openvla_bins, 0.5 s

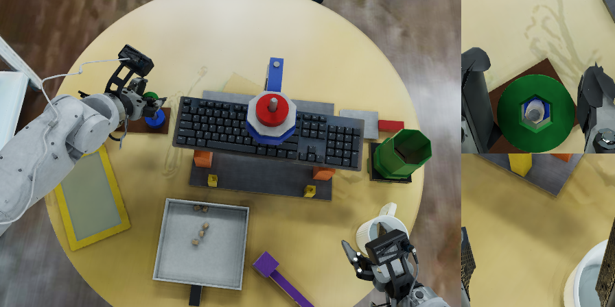R 270 169 761, -35 -60 72, 91 -40 11, 77. L -188 -140 889, 39 -35 85, 83 53 -16, 47. Camera 918, 0 -31 -95

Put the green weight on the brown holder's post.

153 88 125 134 133 153 193 125 130 133 127 128 126 3
